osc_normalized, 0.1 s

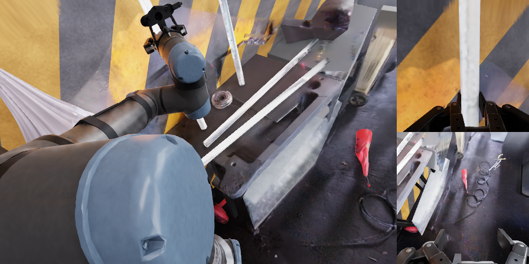R 376 -311 396, 46 -2 -89, 1 -100 3, 88. L 546 515 458, 60 79 -13, 80 -60 5, 31. Camera 72 8 736, 44 48 -76, 49 -84 -24

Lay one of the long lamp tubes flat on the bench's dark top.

[0.000, 0.000, 0.000, 0.000, 0.000, 0.000, -1.00, 0.002, -0.009, 0.015, 0.000, 0.000, 0.000, 0.99]
